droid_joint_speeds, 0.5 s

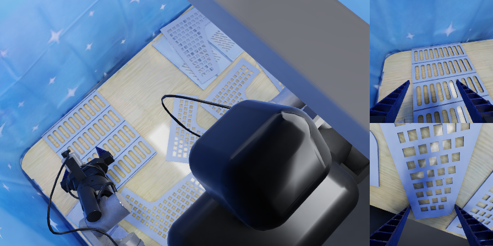R joints -26 -51 72 -134 -30 89 -35, 106 -171 14, 0 0 -100, 50 -87 0, 93. L joints 3 8 -1 -118 14 54 96, 441 203 111, 79 -15 -59, -17 -98 2, 103. Camera 89 97 1156, 19 -19 -96, -70 -71 0

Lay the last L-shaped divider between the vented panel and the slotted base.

[-0.02, -0.03, -0.04, -0.11, -0.05, 0.08, 0.03, 0.00, 0.00, 0.00, 0.00, 0.00, 0.00, 0.00, 0.00, 0.00]
